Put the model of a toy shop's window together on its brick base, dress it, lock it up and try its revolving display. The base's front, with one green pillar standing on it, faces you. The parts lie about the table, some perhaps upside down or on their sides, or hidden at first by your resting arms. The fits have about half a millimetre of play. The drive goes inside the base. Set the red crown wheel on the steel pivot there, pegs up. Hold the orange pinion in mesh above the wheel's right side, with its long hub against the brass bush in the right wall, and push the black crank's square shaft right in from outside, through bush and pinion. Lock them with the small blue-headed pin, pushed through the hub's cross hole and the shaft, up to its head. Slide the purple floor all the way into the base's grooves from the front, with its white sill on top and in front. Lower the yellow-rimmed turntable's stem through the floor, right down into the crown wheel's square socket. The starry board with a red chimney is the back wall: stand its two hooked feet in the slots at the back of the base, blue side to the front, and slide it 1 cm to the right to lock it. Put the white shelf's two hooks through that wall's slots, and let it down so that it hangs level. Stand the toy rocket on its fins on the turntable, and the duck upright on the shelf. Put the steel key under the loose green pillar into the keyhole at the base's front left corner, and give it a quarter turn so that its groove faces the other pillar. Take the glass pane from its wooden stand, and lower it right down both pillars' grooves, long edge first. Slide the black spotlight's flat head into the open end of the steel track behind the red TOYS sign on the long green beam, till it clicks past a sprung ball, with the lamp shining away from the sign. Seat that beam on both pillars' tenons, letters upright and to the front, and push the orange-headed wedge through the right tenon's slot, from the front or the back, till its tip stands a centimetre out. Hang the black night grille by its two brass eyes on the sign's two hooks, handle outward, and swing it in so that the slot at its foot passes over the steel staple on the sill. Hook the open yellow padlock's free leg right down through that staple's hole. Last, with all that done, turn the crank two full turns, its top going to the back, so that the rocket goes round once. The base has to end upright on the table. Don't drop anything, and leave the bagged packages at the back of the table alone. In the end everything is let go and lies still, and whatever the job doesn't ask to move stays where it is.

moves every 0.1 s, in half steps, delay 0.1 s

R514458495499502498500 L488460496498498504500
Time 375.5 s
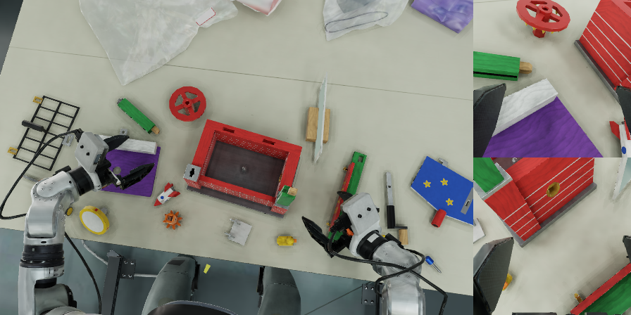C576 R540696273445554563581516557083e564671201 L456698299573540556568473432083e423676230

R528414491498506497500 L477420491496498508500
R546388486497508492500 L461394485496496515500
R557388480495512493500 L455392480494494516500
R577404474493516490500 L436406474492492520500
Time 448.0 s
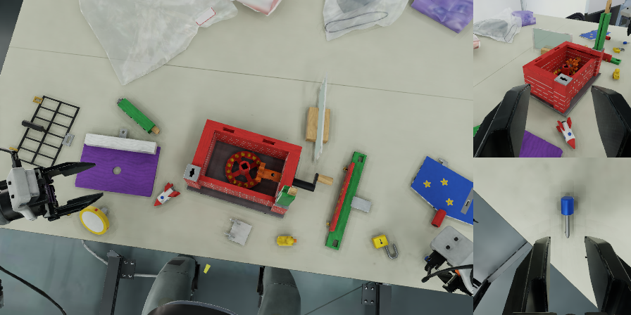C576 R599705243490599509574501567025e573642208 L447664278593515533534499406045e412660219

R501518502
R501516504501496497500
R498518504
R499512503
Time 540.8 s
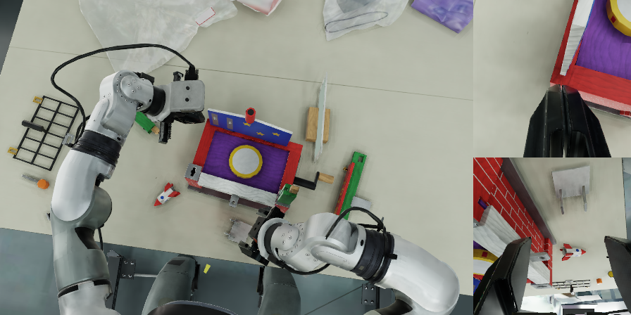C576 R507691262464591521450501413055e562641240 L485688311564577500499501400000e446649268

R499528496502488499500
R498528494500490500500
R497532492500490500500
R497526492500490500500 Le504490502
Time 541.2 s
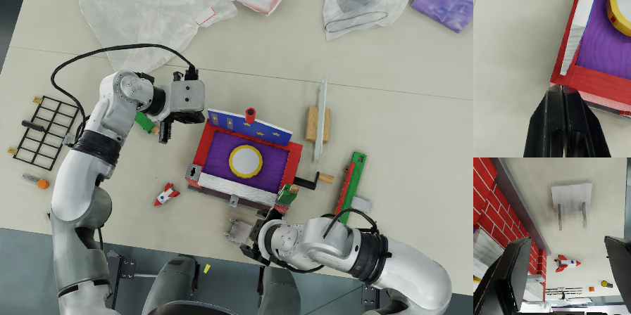C576 R507696262464591520455502411055e562646240 L485688311564577500499501400000e446648268

R497522492499492498500 Le504490502
R499522491497492499500
R499522488497492499500
R500524490497494499500
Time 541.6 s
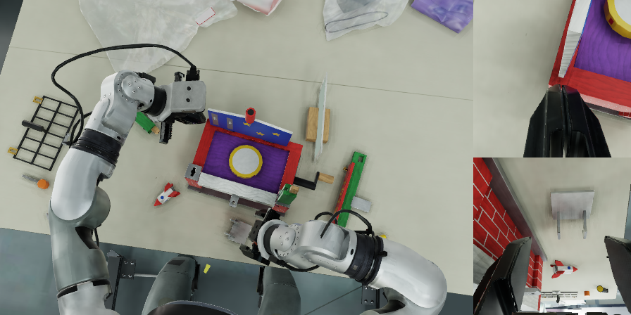C576 R507698262463591520458502409055e562648239 L486688311564577499498500400000e446647268

R498520489497494499500
R495514489
R496508491
R496506491
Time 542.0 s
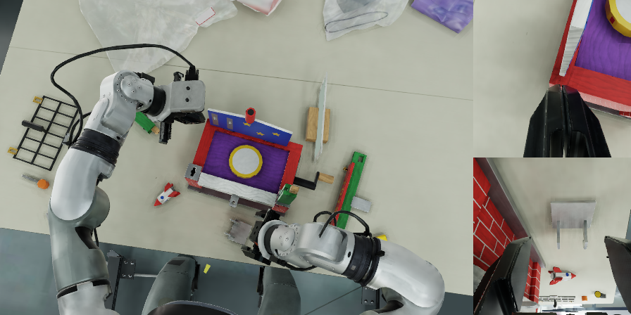C576 R507701262464591519460503408055e562650239 L486688311564577499499500400000e446647268

R496504491
R496504491
R496504491
R499504491
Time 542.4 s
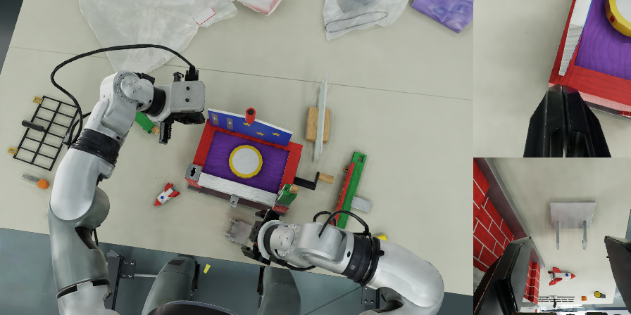C576 R507701261463591518460502408055e562650239 L486688311564577499499500400000e446647268

R498502494
R499500496
hold
hold
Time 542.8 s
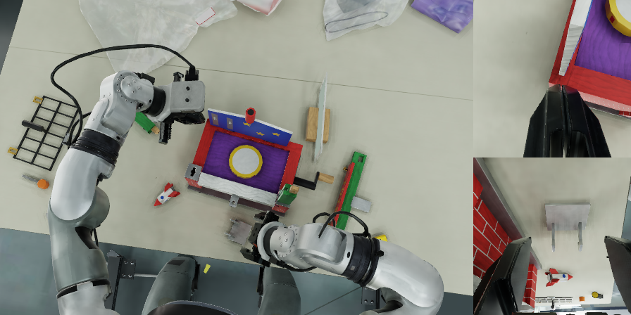C576 R507701261463591517461501408055e562650239 L486688311564577500499501400000e446647268

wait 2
L507500500
L513500498
L513500498
L515500494
L517500493
L519502492
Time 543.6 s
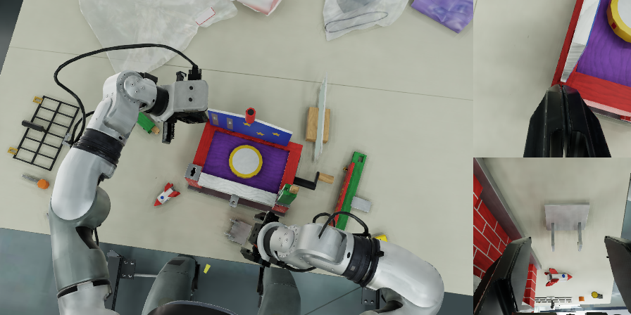C576 R507701261463591517461501408055e562650239 L487688311564577500499501400000e447647268

L519502492
L519500492
L520500491
L515500494
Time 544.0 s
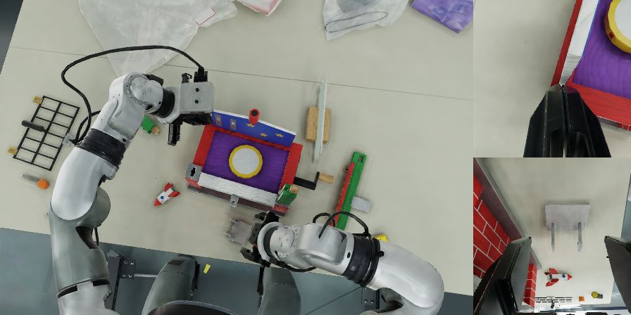C576 R507701261463591517461501408055e562650239 L490688311564577500499501400000e447647268

L509502496
L508502497
L508502497
L507502495
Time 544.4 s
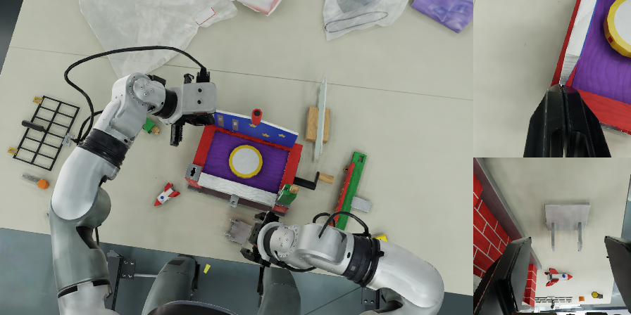C576 R507701261463591517461501408055e562650239 L490688310563577500500501400000e447647268

L507500495
L507500495
L507500495
R494516502 L507500495
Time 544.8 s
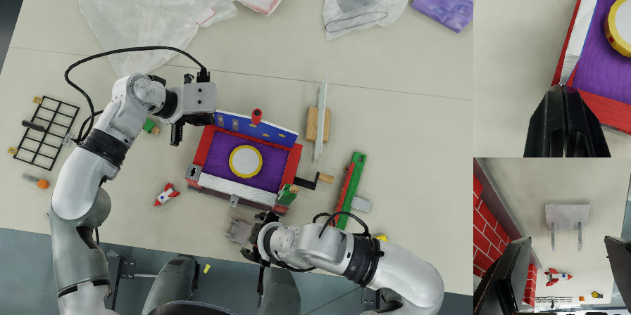C576 R507701261463591517461501408055e562651239 L490688310563577501500501400000e447647268

R491526501 L505500497
R489532505 L505500497
R493522505 L505500497
R495518506 L506500498
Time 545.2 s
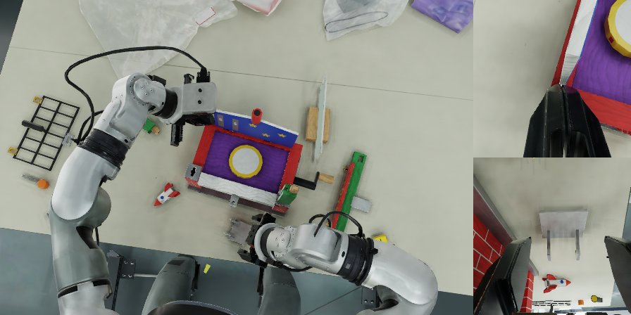C576 R505705260462591516461500408055e561653239 L490688310563577501500501400000e447647268

R496518505 L505500497
R492520503
R494516502 L505500497
R493514505 L505500497
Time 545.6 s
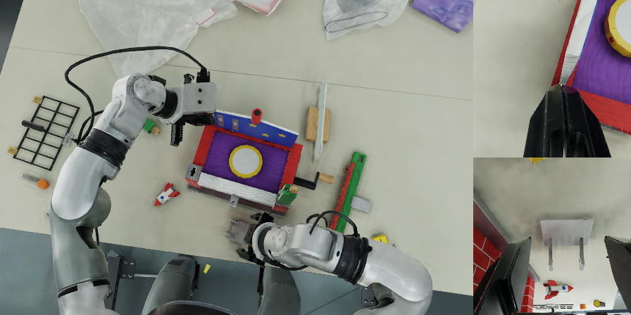C576 R505707261463591517460501408055e560655240 L490688310563578501500501400000e447647268

R493514505 L505500497
R492516503 L505500497
R496510501e496494508 L505500497
R496506501e497490507 L506500498
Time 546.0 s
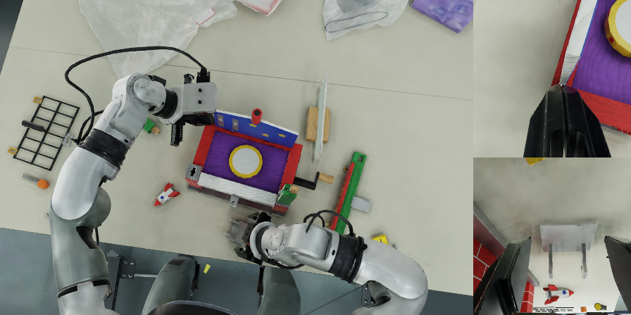C576 R504710261463591517460501408055e559656240 L490688310563578501500501400000e447647268

L505500497
R498504497
L505500497
L503500498
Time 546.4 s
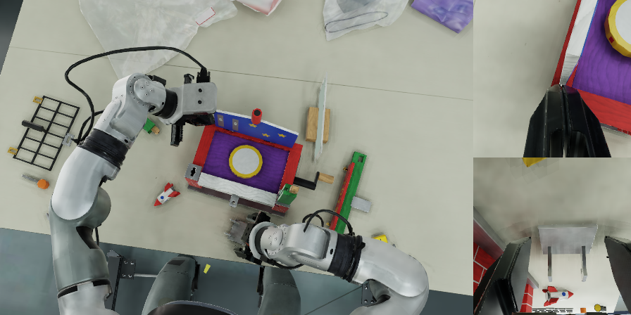C576 R504710261463591517460501408055e559655241 L490688310563578501500501400000e447647268

L505500497
L503500498
R500502500 L503500498
R500506500 L503500498
R500508500 L503500498
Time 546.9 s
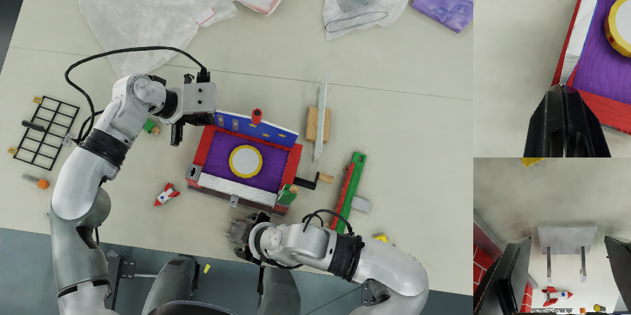C576 R503710261463591517461501408055e559655241 L490688310563578501500501400000e447647268

R501510502
R500508500
R502508499e498494504
R500500500500500500500
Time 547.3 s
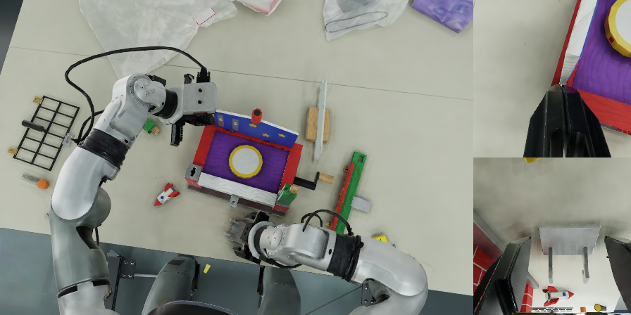C576 R503711262462591518461502408055e559655241 L490688310563578501500501400000e447647268

R500500500
hold
hold
hold
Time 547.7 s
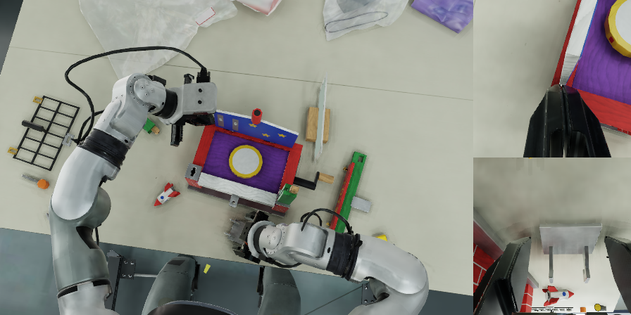C576 R503711262462591518461502408055e559654241 L490688310563578501500501400000e447647268

hold
R502500499500500500460
R500500500500500500460
R502500499500500500460
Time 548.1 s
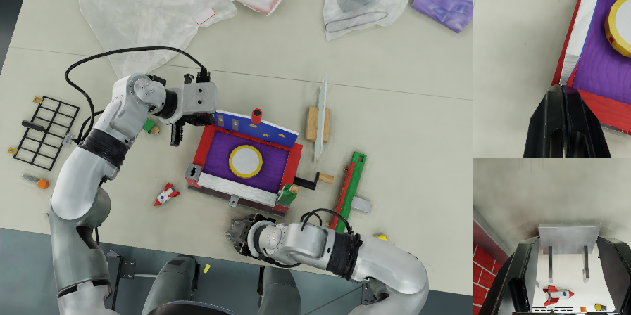C576 R503711262462591518461502408042e559654241 L490688310563578501500501400000e447647268

R500500500500500500460
R500500500500500500460
R500500500500500500460
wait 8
R500470500
R502440499
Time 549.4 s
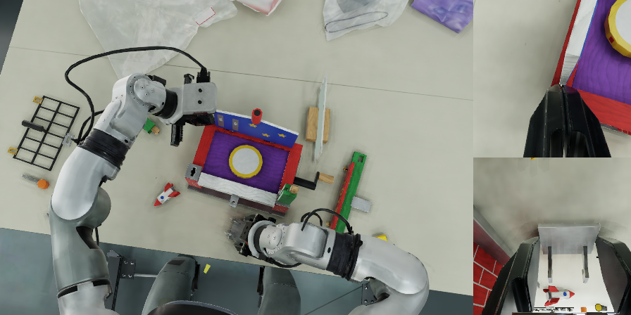C576 R503710262462591518461501408041e559653241 L490688310563578501500501400000e447647268

R501448497
R499474496
R498496497
hold
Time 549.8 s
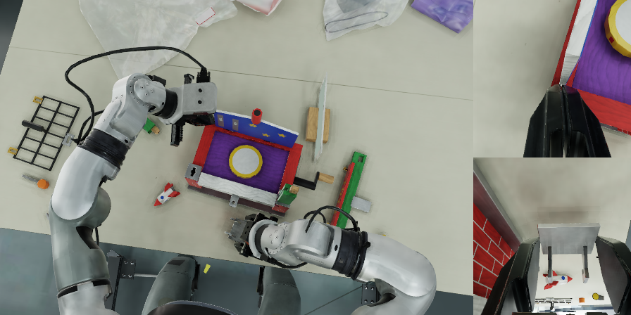C576 R503704262462591517461501408041e560650242 L490688310563578501500501400000e447647268

hold
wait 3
R507478495503510501490 L488500503
R514458488503520501490 L473500506499504498500
R515440483501530502490 L458488509
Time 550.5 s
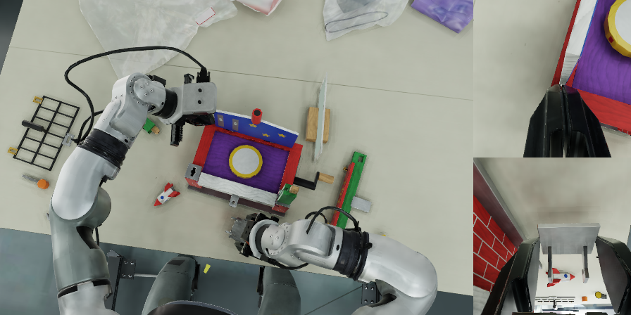C576 R504700262463591521456503410041e561648241 L490688310564577498497500400000e447647268

R515434483499534503490 L444480517
R509434489499540506490 L447478507504490495500
R509436496499542506490 L458480495509486484500
R503444505496544505490 L471480476514484474500
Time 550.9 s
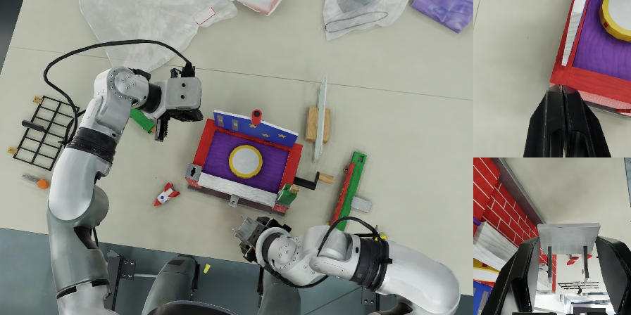C576 R507688261468589531438505422041e563640239 L482685311567574502500502400000e442647266

R505452514496546505490 L488476465517486464500
R503462522496548505490 L488468462519486460540
R503468532498548504490 L490464464521484459540
R498476540498548504490 L489458466522484458540
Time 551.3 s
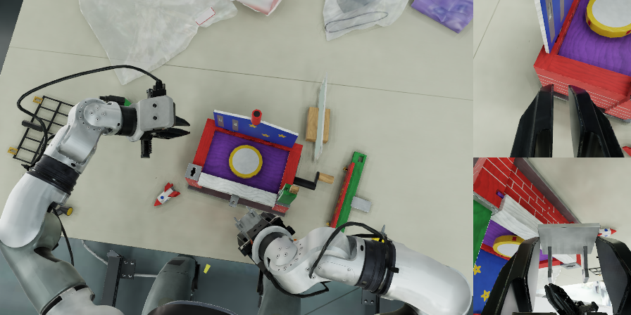C576 R507680265475588540420505440041e562634240 L479683304580559514510510401030e426649256

R494482548498548504490 L485458467524484457540
R491488554499550503490 L483458468524484457540
R490492560499550503490 L481456469525482459525
R490498563501550502490 L481456469525482459509
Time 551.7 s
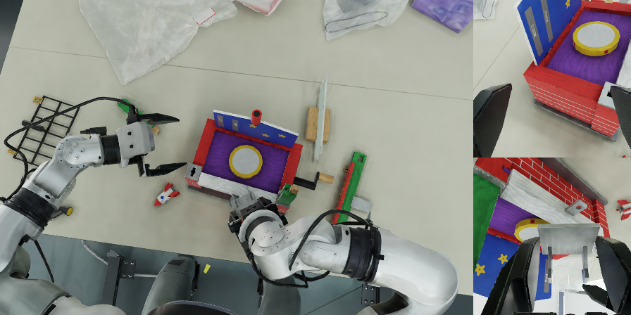C576 R505677273485588545408503462041e556633245 L477679297589536527523516404082e418649246

R489502568501552502490 L479456469525482459500
R485506571502552503490 L479458469525482459500
R485510573504552502490 L473460468525482461500
R484514576506550501490e438492530 L481472479517488476500
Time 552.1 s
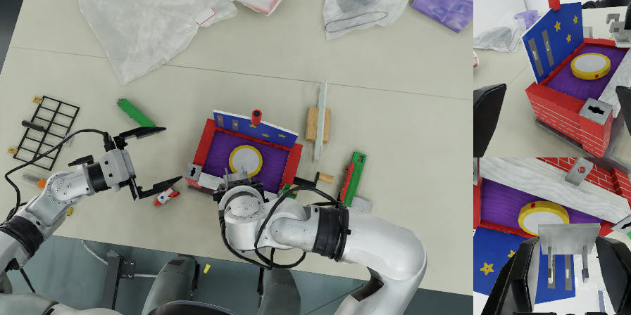C576 R502678282495588547401502485041e549634250 L475675292592512538536520409082e414648239

R485516573506548501490e435488525 L487486492512494492500
R496512554506536501490 L493498500
R497518541501532502490 L492508498500498507500
R494512538503528501490 L492510498499498506500
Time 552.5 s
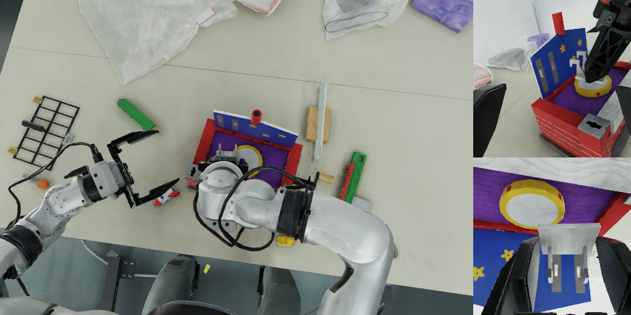C576 R499681292507587549401502510041e538634255 L474671290591500542541521412082e414649238

R490512538504526502490 L492510498499498506500
R496508537506524501490e465492505 L494508499
R499504527504516499490e474486501 L496506501
R503504522503512501490 L497504502
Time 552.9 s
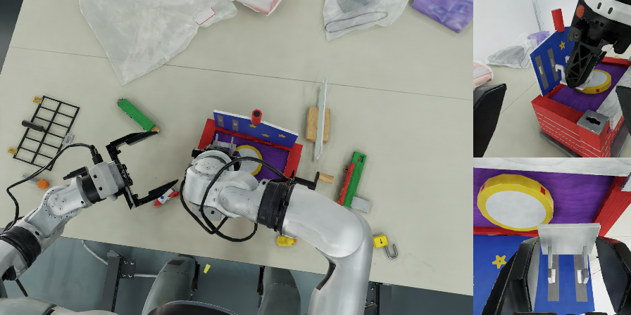C576 R496683296512587548402502520041e533635256 L473671290590502543541522412082e414648237

R505506521503510501490 L497504502
R501502523503510501490 L498502501
R501502523503510501490
R504502524503510501490
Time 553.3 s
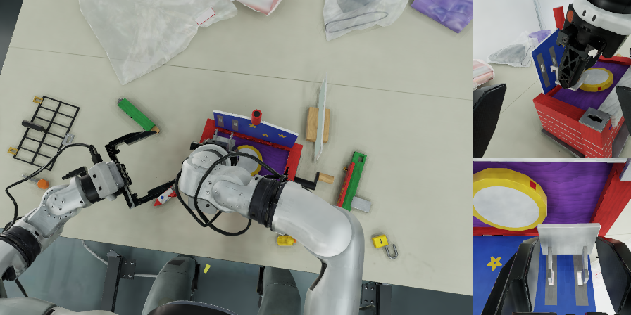C576 R496684299514587548403501526041e530634257 L473672290590503543542522412082e414648237

R504502519502508499490
R503502512e490492500
R504500509e494490499
R506498505
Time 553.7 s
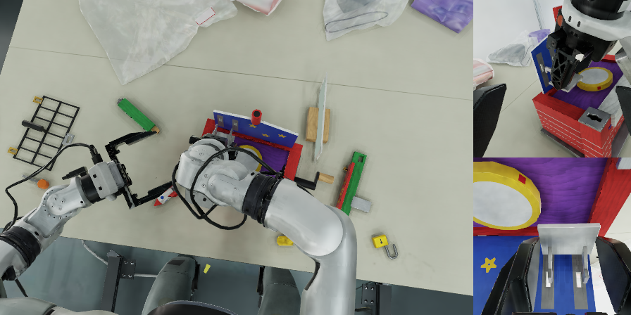C576 R495685301515587547404502528041e528634257 L473672290590503543541522412082e414648237

R505498507
R505496507
R505494507
R503494508
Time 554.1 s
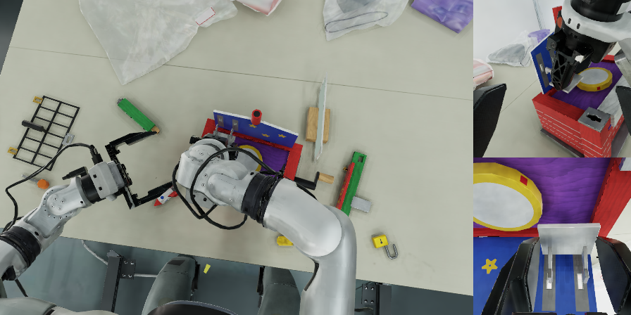C576 R496685301516587547404502528041e528634257 L473672290590503543541522412082e414648237

R503496505
R502498503
hold
hold
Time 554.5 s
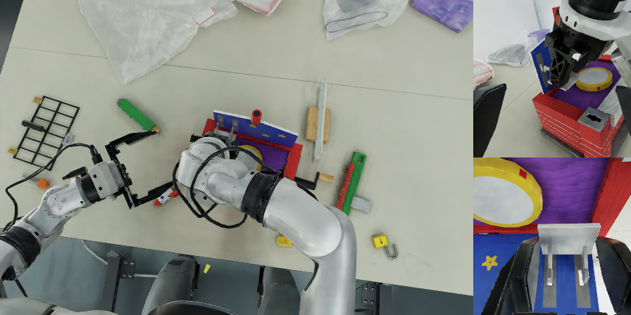C576 R496685302516586548404502529041e528634257 L473672290590503543541522412082e414648237

R501498502503498501490
R499498503
R500498507
R503500512
R505500514
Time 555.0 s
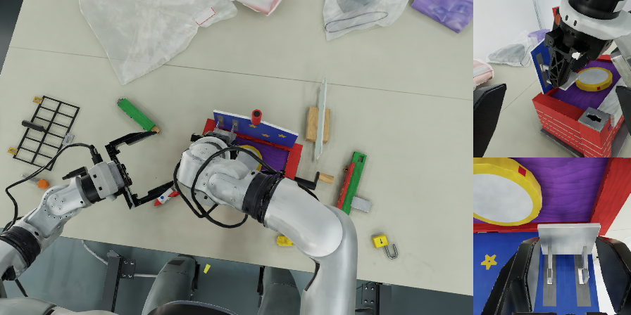C576 R496684303516586549404501529041e528634257 L473672290590503543541522412082e414648237

R503500512502500499490
R503500508
R502500503
R503500501
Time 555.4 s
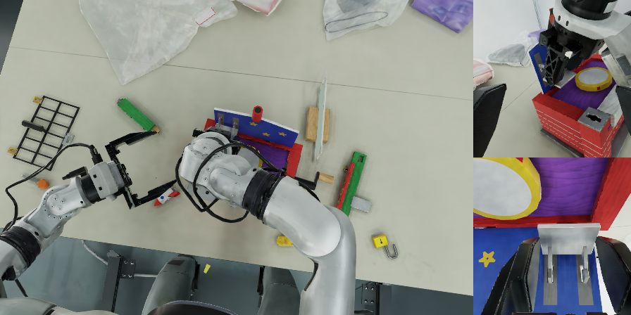C576 R497684304516586549404501529041e527634257 L473672290590503543541522412082e414648237

R503500501
R503502501
R502502503
R499502503498500501490
R499502503
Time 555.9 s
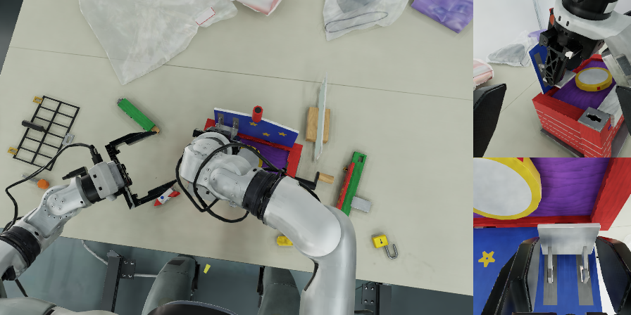C576 R497684304516586549404501529041e527634257 L473672290590503543541522412082e414648237

R499502503492500503490
R501502502491500504490
R501498502480500506490
R498496501472500509490
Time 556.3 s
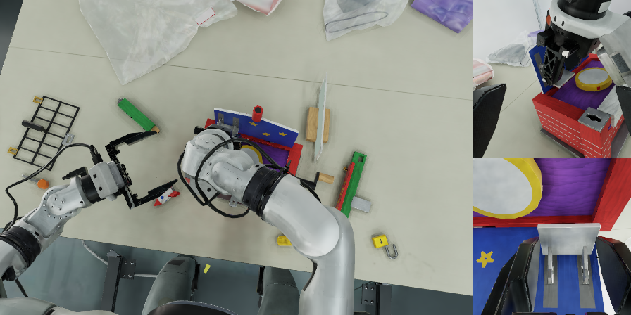C576 R497685305515588545404502528041e526634257 L473672290590503543541522412082e414648237

R499494503475500510490
R501494504481500508490
R501494504489500505490
R502494506491502504490
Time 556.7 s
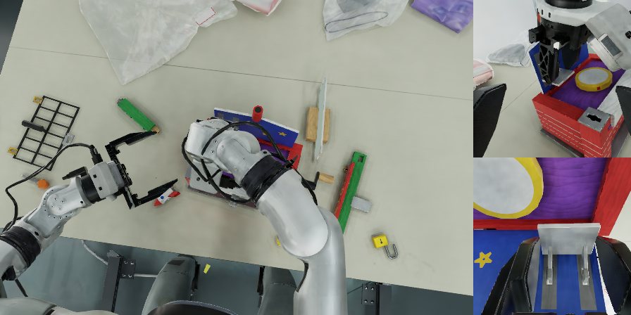C576 R497684305512594533404502528041e523634257 L473672290590503543541522412082e414648237

R500500500500500500490
R500500500500500500490
hold
hold
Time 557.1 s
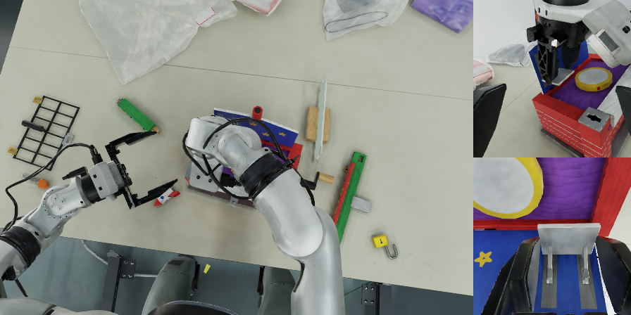C576 R497684305511594532404502528041e522635257 L473672290590503543541522412082e414648237

hold
hold
R502504499503502501490
R501506497506504501490
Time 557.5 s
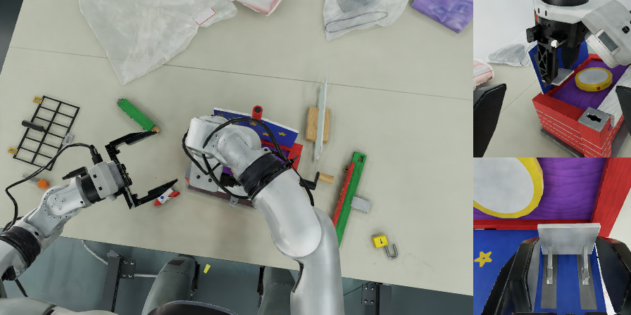C576 R497684305511594532404502528041e522635257 L473672290590503543541522412082e414648237

R501510497
R501516497
R501512497
R502508499
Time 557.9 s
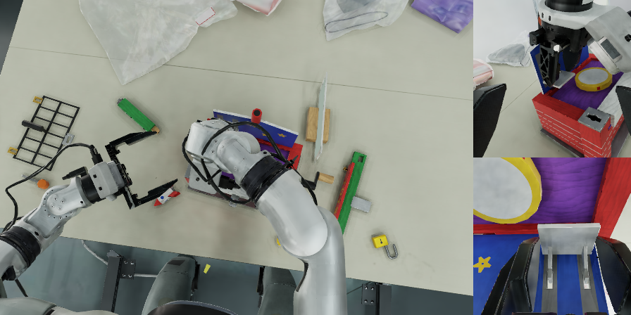C576 R497685305512593534404501529041e523635257 L473672290590503543541522412082e414648237

R502506499
R502506499
R502506499
R501506497
R501506497
R501506497
R502502499498500501514
R500500500500500500510
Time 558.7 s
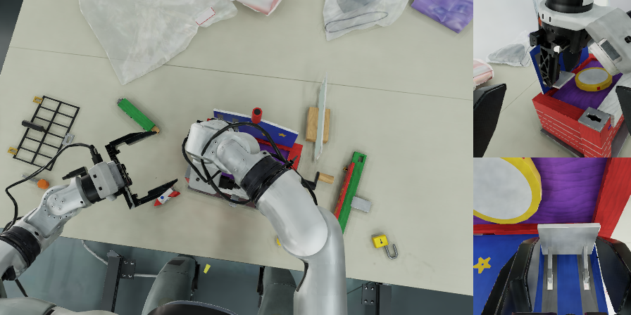C576 R497686305512593534404501529041e524635257 L473672290590503543541522412082e414648237

R502502499500500500509
hold
hold
hold
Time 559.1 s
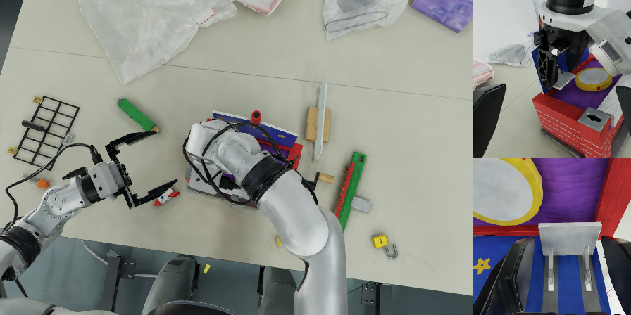C576 R497686304511593534404501529050e524635257 L473672290590503543541522412082e414648237

hold
hold
R498482494 L492520488491494508460
R497468488 L485540479481488515460
R493454483 L481556469473484521466
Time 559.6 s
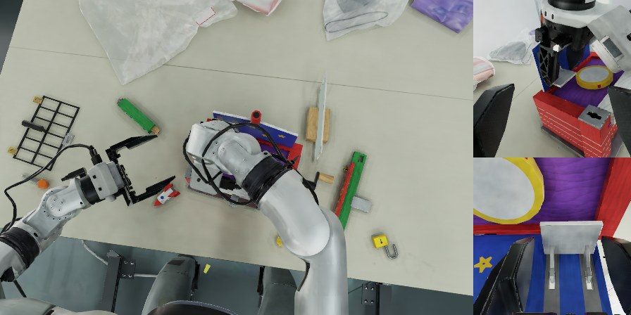C576 R498685304512593535404502529050e524634257 L472673289589506545543521412060e413647237

R488450482 L483560468472484519485
R496456483496502508500 L480562468470482520495
R501462484495506513500 L479564466470482520500
R513466484493512522500 L479564466470482520500
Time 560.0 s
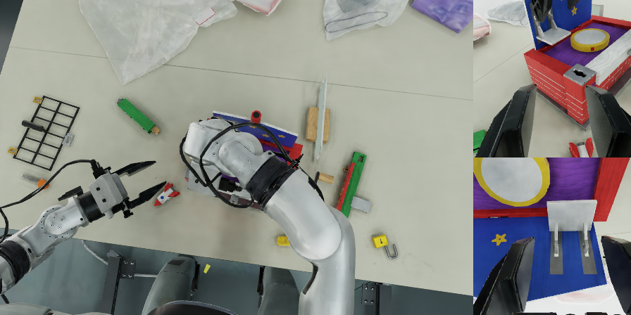C576 R499677302511594533405500531050e528629256 L467684284581527552551512415036e413640234

R518466483492514527500 L478566464470482520500
R528462481489518534500e558472482 L476566465469482521500
R534462475487520538500e564474476 L475566464469482521500
R539464468485522539500 L475566464469480521500
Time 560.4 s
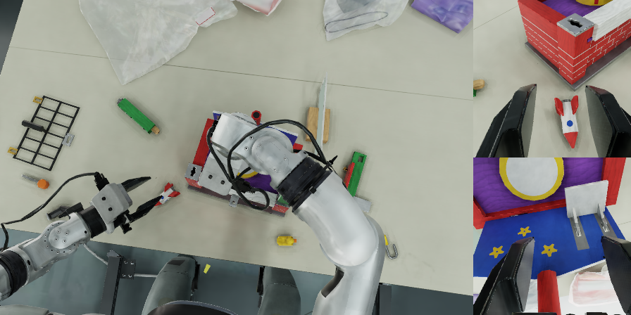C576 R505671300501596529410488541050e536627254 L464692279572543554558506419036e413637234

R538470467485520539500 L474568462467480523500
R535470466487520541500 L481548472476486514500
R537468465487520541500 L488528482486492507500
R537468462488520542500 L493512490494496502500
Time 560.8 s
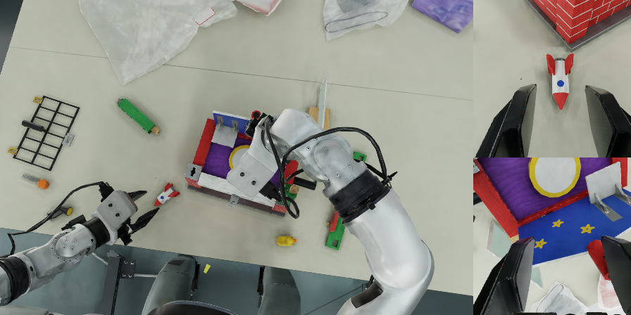C576 R515666295485596523422474556050e549625247 L461700275562557553564502423036e413636233

R537470462488518542500 L496510491494498502500
R539472461488518542500 L496510491
R537472462489518541500 L496508491
R539472461489518541500 L498506494
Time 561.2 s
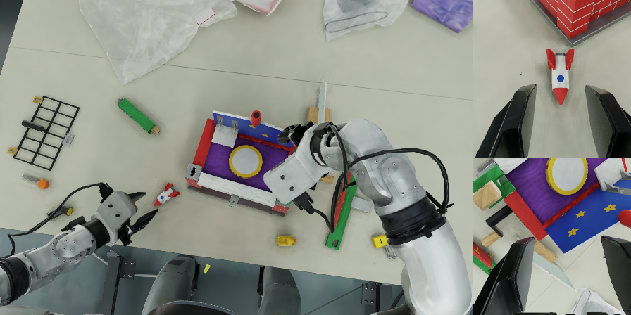C576 R525662289467592520440462570050e560626239 L461701274561559553565501424036e413636233

R539474461489518541500 L499504496
R539478461489518541500
R537478462491518543500
R536480464492518542532
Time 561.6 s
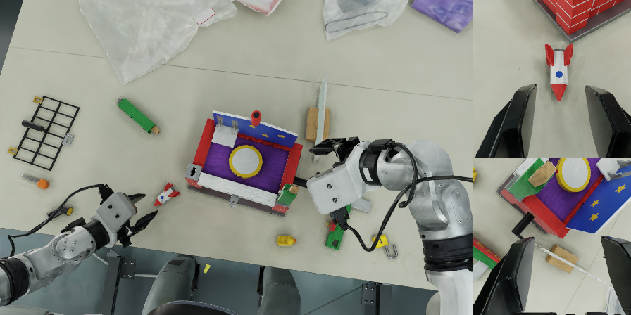C576 R536660282448583520463457582050e567628228 L461702274561560552565501424036e413636233

R538480467492518542532
R538482467492520542520
R536482468493520543500
R535486469493522543500
